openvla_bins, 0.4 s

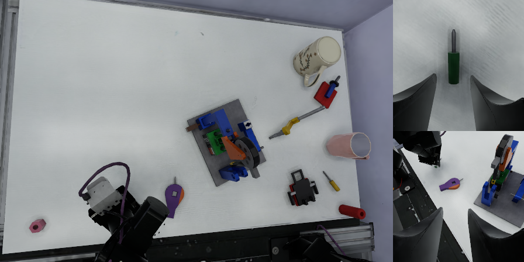R 260 249 425, -87 -48 7, 47 -80 36, 31. L -211 196 624, -52 -37 77, 78 -57 25, 43. Camera 700, 23 -12 -97

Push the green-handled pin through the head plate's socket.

128 128 128 128 128 128 98 129 128 128 127 129 129 119
